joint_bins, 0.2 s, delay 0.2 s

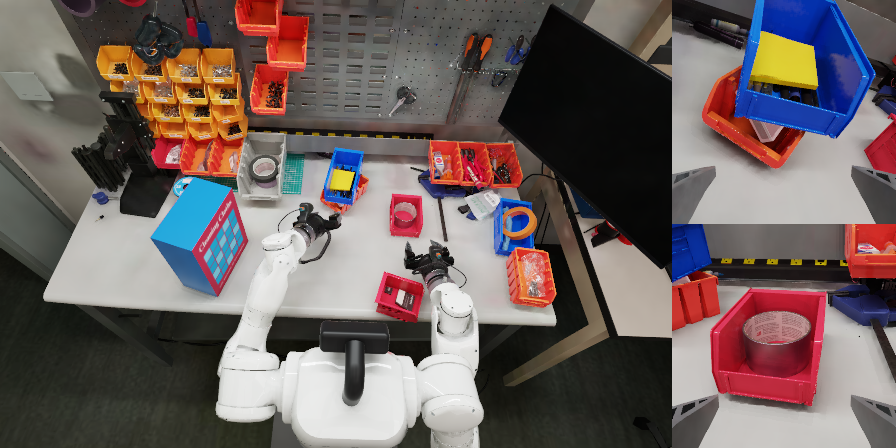R joints -105 -74 104 -138 20 53 7, 474 -233 83, 93 14 -34, 14 -99 -1, 72. L joints 69 -74 -78 -119 -79 58 47, 559 63 111, 79 -41 -45, -23 -89 39, 73. Camera -161 41 1122, 56 0 -83, 3 -100 3

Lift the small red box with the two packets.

121 148 137 129 152 123 128 179 122 153 132 123 107 125 122 192
